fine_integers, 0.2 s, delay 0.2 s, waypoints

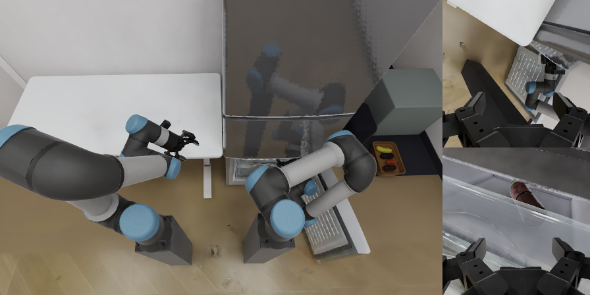R 483 -422 225, 88 26 -40, 35 -91 19, 85. L 327 102 598, 1 -62 -78, 49 -68 55, 85. Camera -191 -20 1560, 49 -1 -87, -2 -100 0
48262,-42209,22466,-25134,-6387,-17045,8472,32683,10230,59812,23967,6378,-2084,8468

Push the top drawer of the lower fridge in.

48795,-42150,22370,-24850,-6487,-17206,8454,32716,10220,59894,24068,6347,-1969,8454
